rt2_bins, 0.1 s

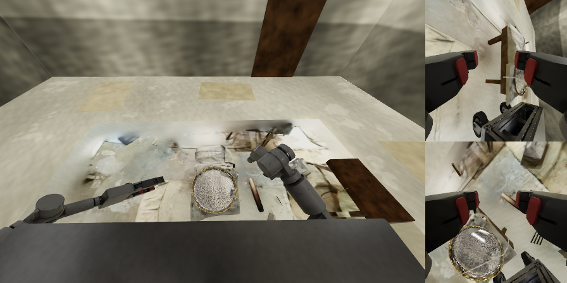R 605 -324 446, 42 -15 -90, -68 -70 -21, 106. L 528 339 362, 55 -60 -58, 0 -69 72, 106. Base. Camera 137 -1 1209, 67 -3 -74, -2 -100 2

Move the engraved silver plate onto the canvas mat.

0 125 131 127 131 130 125 0 124 128 127 123 130 128 0 128 128 128
